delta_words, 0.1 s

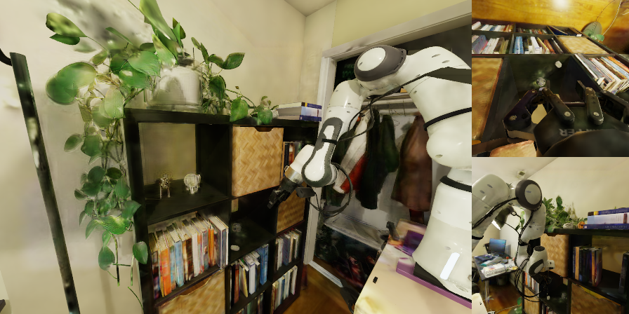R 193 382 733, -43 89 16, -72 -24 -65, 56. Camera -46, 0 19 98, 100 -2 0

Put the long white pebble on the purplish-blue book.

R left 19 down 42 away 15 ccw 2 tipleft 2 close 1
